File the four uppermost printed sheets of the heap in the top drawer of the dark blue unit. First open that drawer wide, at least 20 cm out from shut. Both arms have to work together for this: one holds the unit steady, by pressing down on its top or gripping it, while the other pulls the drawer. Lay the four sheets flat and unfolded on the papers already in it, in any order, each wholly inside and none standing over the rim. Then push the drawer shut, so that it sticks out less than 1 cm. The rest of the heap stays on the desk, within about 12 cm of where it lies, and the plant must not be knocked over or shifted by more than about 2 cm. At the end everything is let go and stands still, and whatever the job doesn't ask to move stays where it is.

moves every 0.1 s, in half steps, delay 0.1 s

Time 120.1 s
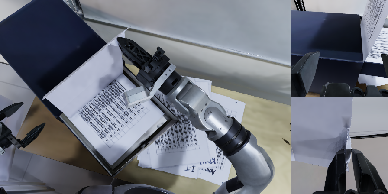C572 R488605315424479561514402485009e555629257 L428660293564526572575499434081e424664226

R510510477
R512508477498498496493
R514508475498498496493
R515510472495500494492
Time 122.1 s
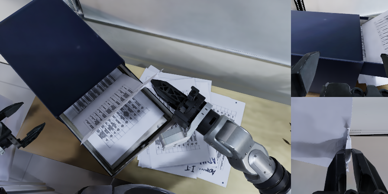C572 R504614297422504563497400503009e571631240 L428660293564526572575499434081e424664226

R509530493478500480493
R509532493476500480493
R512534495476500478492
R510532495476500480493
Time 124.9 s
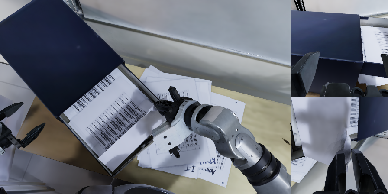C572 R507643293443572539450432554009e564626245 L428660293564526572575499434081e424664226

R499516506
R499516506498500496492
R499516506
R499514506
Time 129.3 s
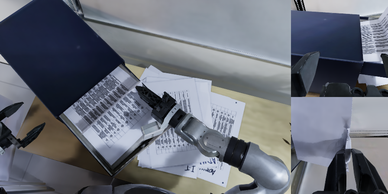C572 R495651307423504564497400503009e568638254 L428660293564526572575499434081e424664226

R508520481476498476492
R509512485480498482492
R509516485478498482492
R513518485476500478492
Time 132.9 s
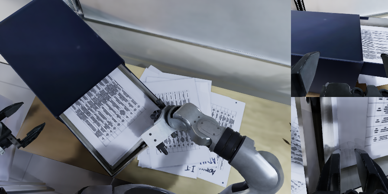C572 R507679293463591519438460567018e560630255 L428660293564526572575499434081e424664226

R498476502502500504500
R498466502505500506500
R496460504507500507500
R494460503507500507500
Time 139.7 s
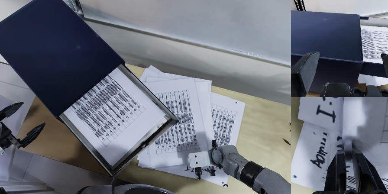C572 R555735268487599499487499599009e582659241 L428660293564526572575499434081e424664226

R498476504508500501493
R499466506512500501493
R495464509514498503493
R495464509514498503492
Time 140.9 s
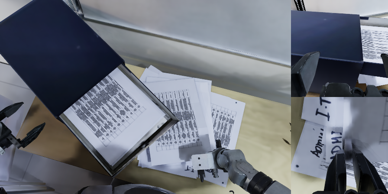C572 R555724270485598512488487598009e582653233 L428660293564526572575499434081e424664226

R500496504
R500498504
hold
hold
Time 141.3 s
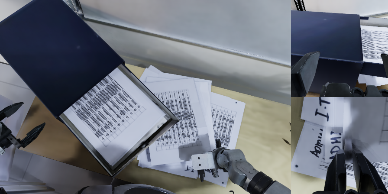C572 R555724270485598512487486598009e582653233 L428660293564526572575499434081e424664226

hold
R505492514506502497492e500498500
R519472548518504494492e498494500
R537438597535508489492e496486502
R555392639553514485492e494478505
R564340665569518485492e492472503
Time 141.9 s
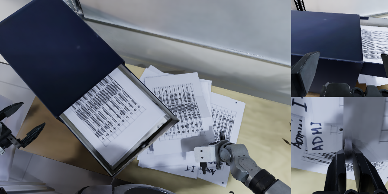C572 R558717281490596526488473595009e582651233 L428660293564526572575499434081e424664226

R566286666581522490492e490470501
R562234649590524495493e490468497
R539314589560516500493e494480499
R534290559563516504493e492480497
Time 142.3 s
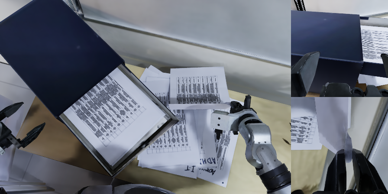C572 R569680309501573569494432573009e580645233 L428660293564526572575499434081e424664226

R533240535577514511493e491474491
R524288522563510508493e491480493
R523292488562508514493e493482491
R524274458566506520493e491480489
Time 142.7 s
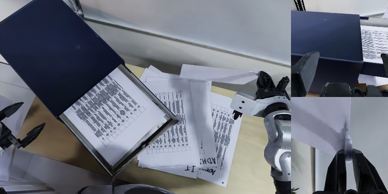C572 R574642315505541591502409541009e579641231 L428660293564526572575499434081e424664226

R519242428579504525493e491476485
R522288414567500524493e491482487
R519350422550498521493e493488489
R513410447532498515493e495492494
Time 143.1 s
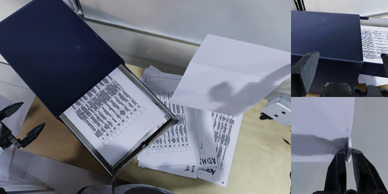C572 R577601303505499600514401498009e577638229 L428660293564526572575499434081e424664226

R506462477513498507493e498496498
R502492498
hold
R499502506
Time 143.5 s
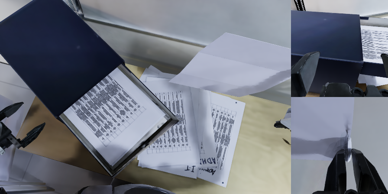C572 R579593297505489599518402488009e577638228 L428660293564526572575499434081e424664226

R497502506
R497502506
R496504504
R498502504
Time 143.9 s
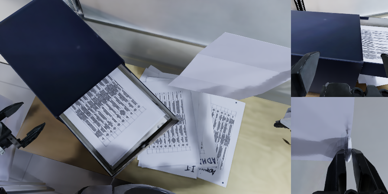C572 R579593298504489599518402489009e577637228 L428660293564526572575499434081e424664226

hold
hold
R489498507500496500493e498498504
R454494522500484496493e493490515
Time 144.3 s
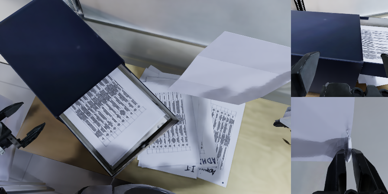C572 R578593298504490599518402489009e577637229 L428660293564526572575499434081e424664226

R407488539499468490493e487478529
R362482551500452484493e476470542
R328480551502440482493e467464553
R307482539504434484493e457462556
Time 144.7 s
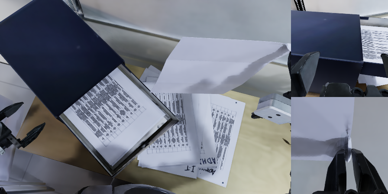C572 R559591306482492598512401494009e573633234 L428660293564526572575499434081e424664226

R297486521505430487493e449464555
R299488501505430491493e443466552
R318492487506436495493e442472546
R349492476504446500493e447480537
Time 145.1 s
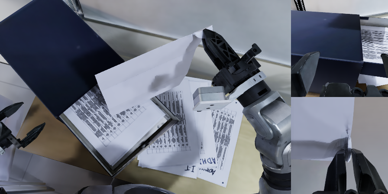C572 R521591311441495581503400497009e564626245 L428660293564526572575499434081e424664226

R385492473504458502493e456486526
R431490476504472504493e471492515
R475486486504488504493e488496505
R497486492502496504493
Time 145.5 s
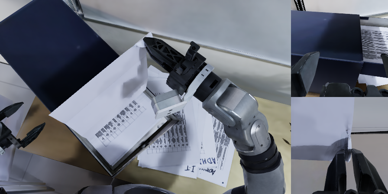C572 R500592307423497563502400497009e556624250 L428660293564526572575499434081e424664226

R506486495
R506488495
R506490495
R506490495
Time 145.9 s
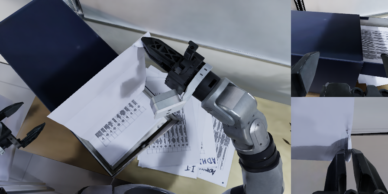C572 R499592307422496563502400497009e556624251 L428660293564526572575499434081e424664226

R506492495
R506494497
R502496498
hold
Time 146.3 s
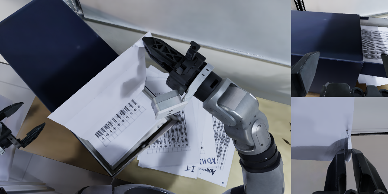C572 R500591307422495563503400496009e556624251 L428660293564526572575499434081e424664226

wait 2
R493504507
R485510515502500502493
R480516522
R481524528
R481526528
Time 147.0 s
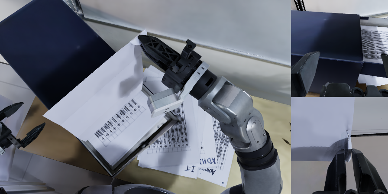C572 R497591308422492562506400495009e555624252 L428660293564526572575499434081e424664226

R481524528502502500493
R483524528
R483524530504502502493
R486522521
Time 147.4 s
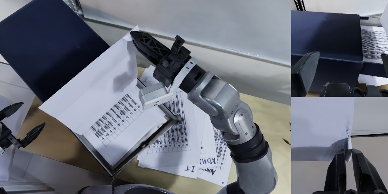C572 R494594312422491562507400494009e553625254 L428660293564526572575499434081e424664226

R486522519504502502493
R484522520504502504493
R480526524505502506493
R486522519
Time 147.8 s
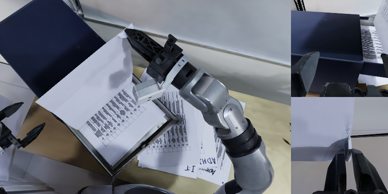C572 R491597315422487562509401491009e553626256 L428660293564526572575499434081e424664226

R486520517506500503493
R484522520508500503493
R480528522509500505493
R480526520509500505493
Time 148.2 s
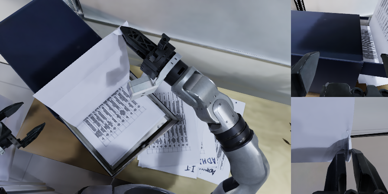C572 R489600318423482561513402488009e552628259 L428660293564526572575499434081e424664226

R482522518509500505493
R498516504504502502493
R513514489
R518514478498500496493
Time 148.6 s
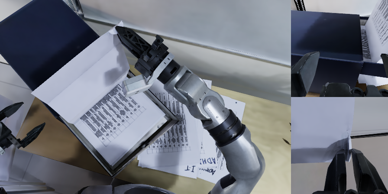C572 R487603320424477561516403484009e551629260 L428660293564526572575499434081e424664226

R518512476495500494493
R516512474495498494493
R516512474495498494493
R510510479496498496493
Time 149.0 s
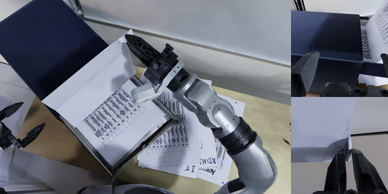C572 R492605316424480561514402485009e557629257 L428660293564526572575499434081e424664226

R510510479496500496493
R514510477497500494493
R518510474497500494493
R518512474495498494493
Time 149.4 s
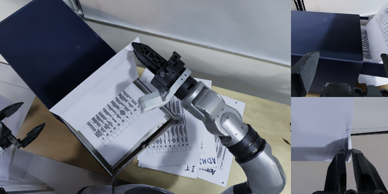C572 R495606313424482562512402487009e561629253 L428660293564526572575499434081e424664226

R516514474495498494493
R516512474495498494493
R510510479496498496493
R510510479496498496493
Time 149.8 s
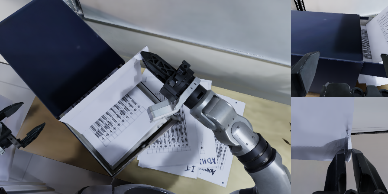C572 R499607309423485562510401489009e565629249 L428660293564526572575499434081e424664226

R514510477496498496493
R518510474495498494493
R515512472495498494493
R513512473497498494493
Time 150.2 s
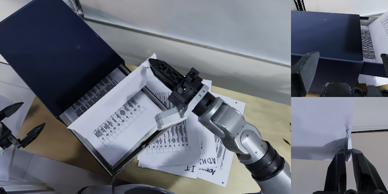C572 R503608305423488563509401492009e568630245 L428660293564526572575499434081e424664226

R513512473497498494493
R510510477
R504518482489496489493
R503528486480496482493
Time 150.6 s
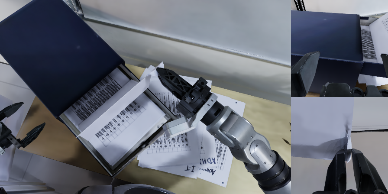C572 R506610301423491564506400494009e571631241 L428660293564526572575499434081e424664226

R503530490478498480493
R509530491478500480493
R509534491476500478493
R511532493478502480493
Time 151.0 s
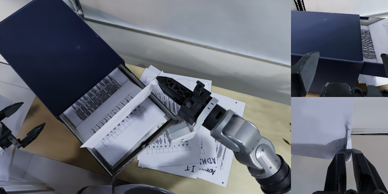C572 R507615299422509562494400506009e571631240 L428660293564526572575499434081e424664226

R512532495476502480493
R512534495476502478493
R512532497476502480493
R512534495476500480493
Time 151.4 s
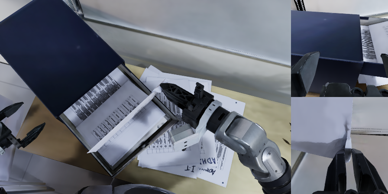C572 R509619297425526560482403519009e570630239 L428660293564526572575499434081e424664226

R510536495474500478493
R510534495476500480493
R509534493476500478493
R511536493476502478493
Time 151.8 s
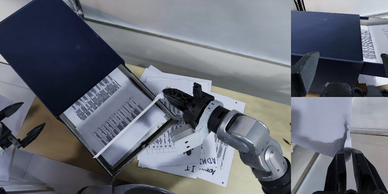C572 R511624295429543556470410531009e569629239 L428660293564526572575499434081e424664226

R509534493476502478493
R511534493476502478493
R511536493474502478493
R512532495476502480493
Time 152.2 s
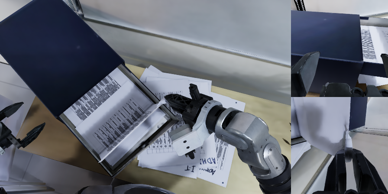C572 R513630293436559549459420543009e567627240 L428660293564526572575499434081e424664226

R504534502483500486493
R497532508489500491493
R493534513491500493493
R491536513493502493493
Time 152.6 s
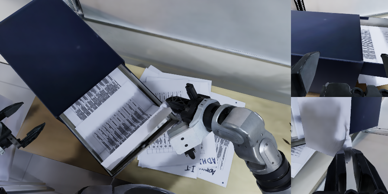C572 R513634293440567543453427550009e566626242 L428660293564526572575499434081e424664226

R493534513493502495493
R493532513495502494493
R495528513495500494493
R495526511495500494493
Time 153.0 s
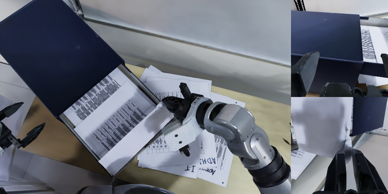C572 R511638294441570541452429552009e565626243 L428660293564526572575499434081e424664226

R497524510495502494493
R497524510495502494493
R497524508496502496493
R497522508
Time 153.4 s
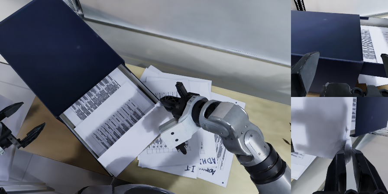C572 R510641295443571540451431553009e565626245 L428660293564526572575499434081e424664226

R499522508496500496493
R499518508
R499518508
R499514508498502496493
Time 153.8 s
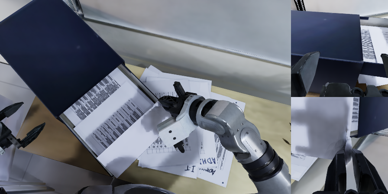C572 R510643296443572539450432554009e564627245 L428660293564526572575499434081e424664226

R499516506
R499516506
R499516506
R499516506498500496493
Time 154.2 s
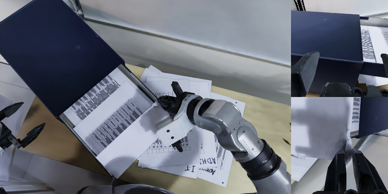C572 R509644296444573539450432554009e564627246 L428660293564526572575499434081e424664226

R499516506
R499516506
R499516506496500496493
R499516506496500496493
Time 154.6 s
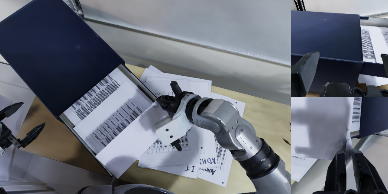C572 R509646297444573538449433554009e564627247 L428660293564526572575499434081e424664226

R501514506
R503510506
R503508506
R503508506
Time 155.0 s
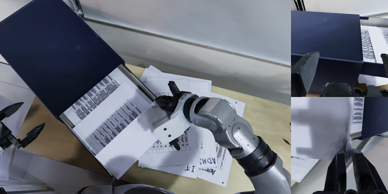C572 R508647297445575537448434555009e563627247 L428660293564526572575499434081e424664226

R502506504
R502506504
R500506504
R500504502
hold
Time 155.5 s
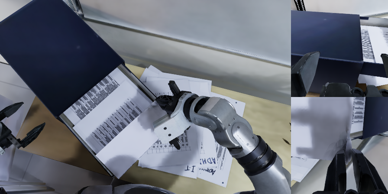C572 R508648297445575537448435556009e563627248 L428660293564526572575499434081e424664226

hold
hold
R495498507511500509493
R487496515522500520493
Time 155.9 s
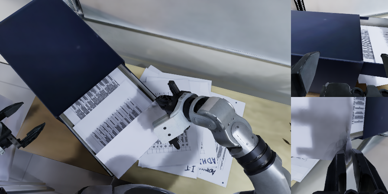C572 R508648298445574537449434555009e564627248 L428660293564526572575499434081e424664226

R481500516529500525493
R477498516531500527493
R477496514533498527493
R477496516533498529493
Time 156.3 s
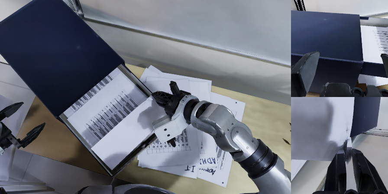C572 R505648301435558549461419544009e567630246 L428660293564526572575499434081e424664226

R477494514533498529493
R477494514533498529493
R479492514533498527493
R481492514533498527493
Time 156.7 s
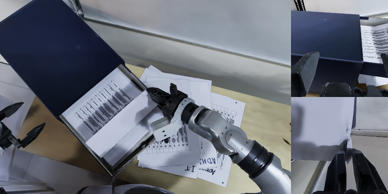C572 R502647305426535558477406527009e569633247 L428660293564526572575499434081e424664226

R481492514535500529493
R477492514535498529493
R477492512535498527493
R479488512535498527493
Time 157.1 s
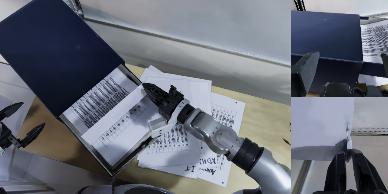C572 R499647308423509563495400508009e570637251 L428660293564526572575499434081e424664226

R481488512535500529493
R481488512535500529493
R492498501513500509493
R505506489493500489493
